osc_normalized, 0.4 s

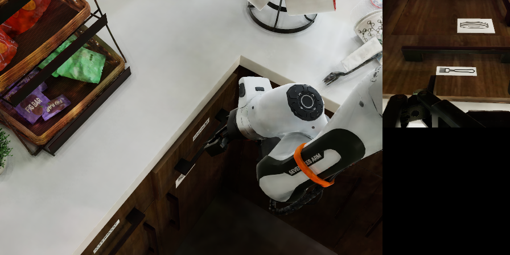R 626 105 -34, 47 23 -85, -50 87 -4, 88. Camera 79 403 920, 51 -21 -83, -39 -92 0

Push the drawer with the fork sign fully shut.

[0.017, -0.036, -0.145, 0.100, -0.087, 0.020, -1.00]
